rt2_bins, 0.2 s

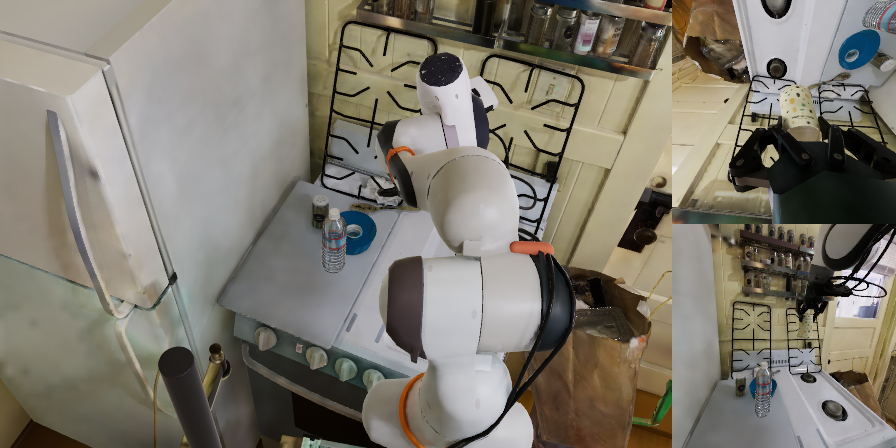R 568 40 342, 43 -14 -89, 18 98 -6, 65. Camera -464 80 1262, 65 13 -75, 20 -98 0

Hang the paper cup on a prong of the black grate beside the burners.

0 139 107 129 127 116 120 65
